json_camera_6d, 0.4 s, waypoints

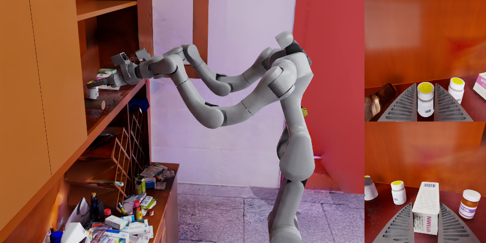R -334 -203 1973, -93 36 1, -12 -34 93, 55. L -398 -165 1776, -89 18 42, 34 -33 88, 36. Camera 1093, 0 -94 -34
{"right": {"position": [-0.334, -0.203, 1.973], "rotation": [-0.337, -0.868, -0.365, -0.123, -0.344, 0.931], "gripper": 0.055}, "left": {"position": [-0.398, -0.165, 1.776], "rotation": [-0.293, -0.927, -0.236, 0.343, -0.332, 0.879], "gripper": 0.036}}

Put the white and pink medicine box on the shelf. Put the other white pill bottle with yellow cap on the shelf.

{"right": {"position": [-0.367, -0.207, 1.970], "rotation": [-0.382, -0.851, -0.360, -0.104, -0.347, 0.932], "gripper": 0.044}, "left": {"position": [-0.433, -0.169, 1.784], "rotation": [-0.334, -0.917, -0.215, 0.329, -0.328, 0.886], "gripper": 0.025}}
